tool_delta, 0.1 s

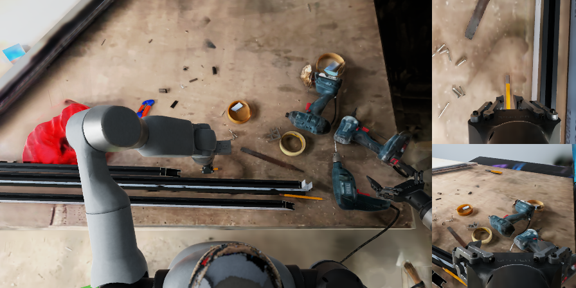R 490 990 268, -33 56 76, 92 0 39, 102. L -11 1243 336, 11 99 0, 3 -1 -100, 19. Camera 1257, 1 94 33, 100 -1 0

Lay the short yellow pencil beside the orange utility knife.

L499500502500500500500
